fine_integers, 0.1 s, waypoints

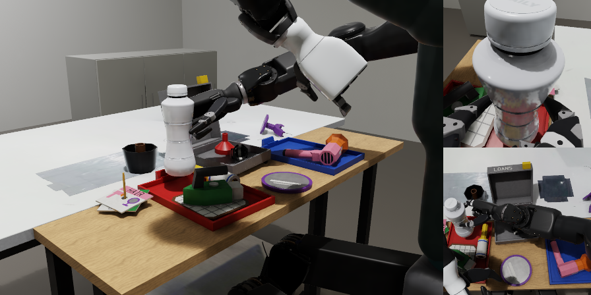R 480 209 132, -21 87 -44, 97 24 0, 49, tips 21 59 204, 17 128 203, 3 69 135, -20 76 137, -43 84 138. L 229 60 198, 24 -63 -74, -95 1 -32, 58, tips 5 76 186, 9 154 181, 20 97 133, 42 104 129, 65 111 125. Camera -164 746 349, 67 -68 -29, -72 -70 0
47958,20917,13200,-13157,-16803,-8233,4898,2125,5921,20425,1750,12790,20252,334,6863,13461,-2024,7619,13656,-4318,8405,13778,22920,5959,19826,17914,-20414,9879,5824,465,7561,18638,884,15355,18117,1959,9686,13263,4191,10390,12906,6470,11063,12520

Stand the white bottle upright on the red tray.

47896,21199,12328,-13122,-16834,-8191,0,2126,5892,20424,1751,12802,20251,334,6863,13461,-2024,7619,13656,-4316,8407,13769,22925,5927,19811,17974,-20435,9943,6221,465,7565,18637,891,15282,18126,1959,9686,13263,4191,10390,12906,6468,11061,12514
